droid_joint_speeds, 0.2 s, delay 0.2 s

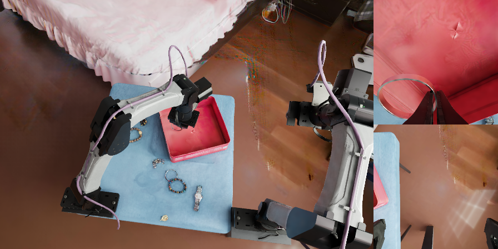R joints -14 74 90 -78 -5 -11, 278 -360 312, 47 -2 -88, -2 -100 1, 90. L joints -45 127 112 -76 0 -32, 303 11 109, -1 1 -100, -22 -97 -1, 3. Camera -104 -30 908, 46 3 -89, 11 -99 2

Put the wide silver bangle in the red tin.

[0.00, 0.00, 0.00, 0.00, 0.00, 0.00, 0.00, -0.01, 0.11, -0.27, 0.38, 0.00, 0.03, 1.00]
